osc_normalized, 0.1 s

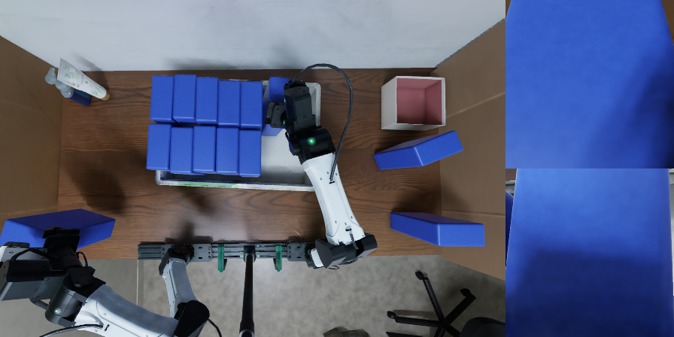R 518 -105 225, 61 16 -78, -1 -98 -22, 78. L 125 536 300, 22 78 -58, 96 -27 1, 68. Camera 289 -12 867, 6 0 -100, -1 -100 0

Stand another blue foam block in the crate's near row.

[-0.003, -0.013, 0.113, -0.001, -0.007, -0.008, -0.66, 0.051, -0.098, 0.080, 0.003, -0.019, -0.072, -0.20]
